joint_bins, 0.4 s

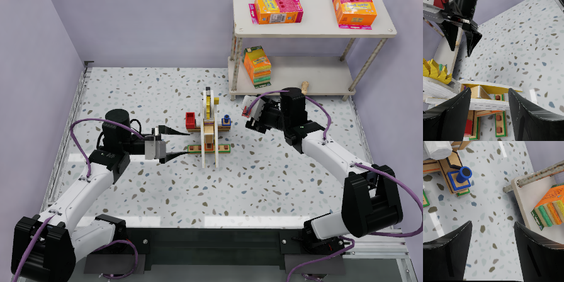R joints 19 82 52 0 -26 -51, 386 -126 171, 60 66 -45, 77 -34 54, 54. L joints -15 61 36 7 70 47, 232 87 234, 7 -99 -10, -86 -1 -50, 49. Camera -170 15 961, 49 0 -87, 0 -100 1

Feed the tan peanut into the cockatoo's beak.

113 135 128 147 146 165 161 112 113 129 99 117 121 148
